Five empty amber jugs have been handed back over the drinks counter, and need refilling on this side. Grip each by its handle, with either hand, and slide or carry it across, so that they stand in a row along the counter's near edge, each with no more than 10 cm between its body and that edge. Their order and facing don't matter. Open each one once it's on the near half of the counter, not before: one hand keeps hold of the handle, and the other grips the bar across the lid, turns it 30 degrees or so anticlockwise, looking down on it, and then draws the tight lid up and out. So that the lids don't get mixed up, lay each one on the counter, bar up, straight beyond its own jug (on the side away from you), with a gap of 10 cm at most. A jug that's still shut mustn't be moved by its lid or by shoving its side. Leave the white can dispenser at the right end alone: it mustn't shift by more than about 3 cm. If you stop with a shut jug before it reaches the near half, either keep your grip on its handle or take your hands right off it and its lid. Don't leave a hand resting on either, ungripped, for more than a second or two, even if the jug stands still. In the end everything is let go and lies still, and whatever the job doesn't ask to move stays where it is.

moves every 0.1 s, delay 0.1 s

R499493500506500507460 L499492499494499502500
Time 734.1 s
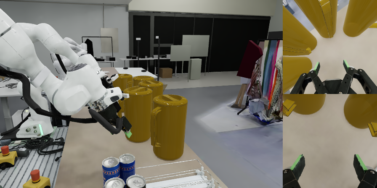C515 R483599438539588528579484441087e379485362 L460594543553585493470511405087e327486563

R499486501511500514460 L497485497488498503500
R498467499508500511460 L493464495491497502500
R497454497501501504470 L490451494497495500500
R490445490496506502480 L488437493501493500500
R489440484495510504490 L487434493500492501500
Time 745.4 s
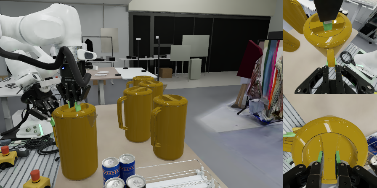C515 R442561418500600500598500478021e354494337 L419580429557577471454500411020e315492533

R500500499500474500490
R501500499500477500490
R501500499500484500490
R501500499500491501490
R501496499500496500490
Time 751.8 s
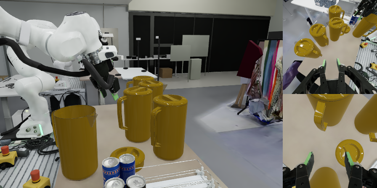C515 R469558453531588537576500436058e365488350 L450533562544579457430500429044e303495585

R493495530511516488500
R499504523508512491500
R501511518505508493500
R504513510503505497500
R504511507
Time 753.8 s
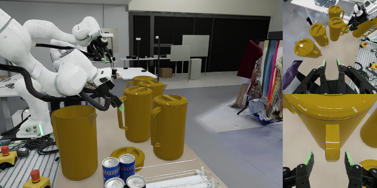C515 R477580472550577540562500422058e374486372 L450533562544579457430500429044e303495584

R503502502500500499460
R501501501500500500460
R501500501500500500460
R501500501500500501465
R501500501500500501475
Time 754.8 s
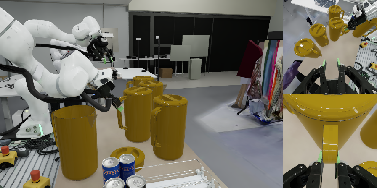C515 R477580472550577540562500422020e374486373 L450533562544579457430500429044e302495584

hold
R494500501500499500490 L498500501500499500500
R487499502500498500490 L496500502501497501500
R469498504500496501490 L491500504502491502500
R458496506500494501490 L488501505503487503500
R448495511500493500490 L484502508504483504500
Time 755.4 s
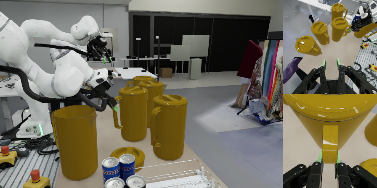C515 R467580475548577542567500425020e370486370 L447533564546581464439500421044e298496581

R445496515500493500490 L482503510504479505500
R444498520500494500490 L480502511504477506500
R445498523501494500490 L478502510503477507500
R447499527501495500490 L477503512503476508500
R449499529500495500490 L477503512503475508500
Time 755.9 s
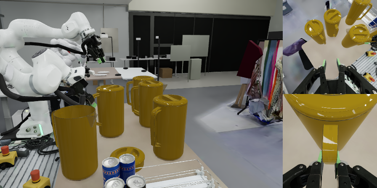C515 R437579486542577548575500434020e359488365 L436534570545589489478499402044e289498568

R451498533500496500490 L476504511502475508500
R454497536500497500490 L476504511500475508500
R457498540500497500490 L476504512499474508500
R459499544500497500490 L477503512499474508500
R464499548 L477503511498475508500
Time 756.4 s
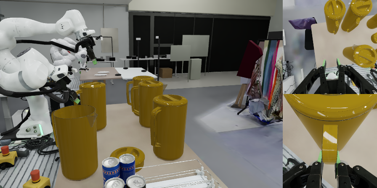C515 R410579507539577551580500440020e355490373 L422537577529595510532500405044e286499554

R468499550500498500490 L477504511497475508500
R473499549 L477506511496475508500
R477499547 L477506510495475507500
R480499545500499500490 L478507510494475506500
R479499546 L478507510494475506500
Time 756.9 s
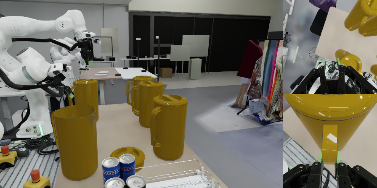C515 R397579529537577552581500442020e355494388 L410540583512599511570500429044e288499546

R480500551500498500490 L478509509494476505500
R479501556 L480510508493477504500
R479501558499498500490 L483512507494481503500
R481500556 L486512506495485502500
R485499545 L491513503496489501500
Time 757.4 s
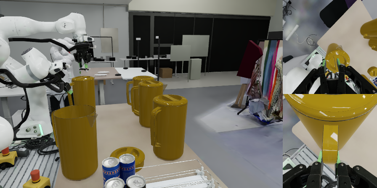C515 R387580558536577553583500444020e352506408 L399547588500600503593501464044e290500540

R489500535500498500490 L492513502496492500500
R491499522 L496511501498495499500
R495500515 L500508500
R497500507 L501504499
R498499503 L502502499
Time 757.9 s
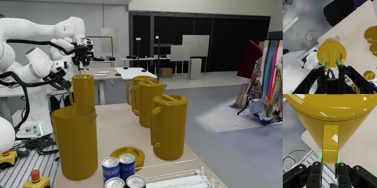C515 R384580567536577554584500445020e352514417 L397551589500600501596500471044e289501538

R498499500 L502500499
hold
hold
hold
hold
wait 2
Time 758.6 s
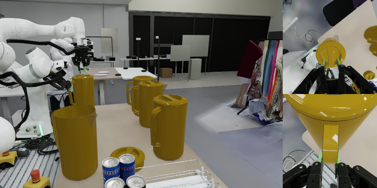C515 R383580567535577554584500445020e352514417 L397551588500600500596500470044e289501538

hold
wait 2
L501507501
L502514501
L502522501
L501523500
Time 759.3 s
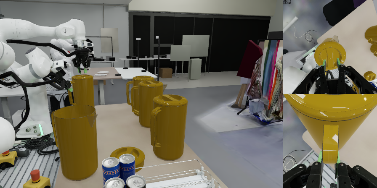C515 R383580567535577554584500445020e352514417 L398556589500600500595500470044e289501538

L500517500
L499510500
L499503500500500500460
L500501500500500500460
L500500500500500500460
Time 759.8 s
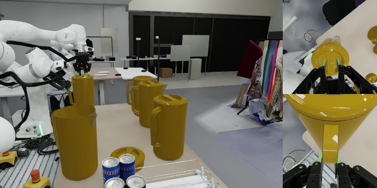C515 R383580567535577554584500445020e352514417 L398561589500600500595500470032e288501538

L500500500500500500468
L500500500500496500477
L500500500500493500478
L500500500500485500478
L500500499500478500478
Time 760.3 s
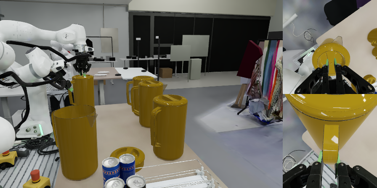C515 R384580567535577554584500445020e352514417 L398561589500600499599500487022e290501536

L501500499501474500490
L501500499501472500490
L501500500500477500490
L501500499500481500490
L501500499500487500490
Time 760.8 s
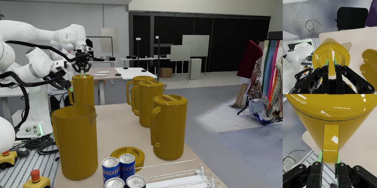C515 R384580567535577554584500445020e352514417 L398561589500600499596500528022e293502530

L502500499501493500490
L501496500500497500490
L501491500
L502480500
L503471500
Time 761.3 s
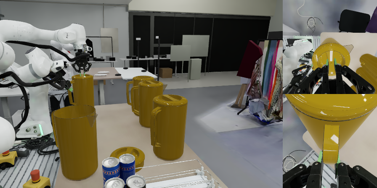C515 R383580568535577554584500446020e352514417 L398557588500600500594500533022e294502528

R501502499 L503471501
L500481501
R502500500 L499493501
R502500500 L499497501
R502500500
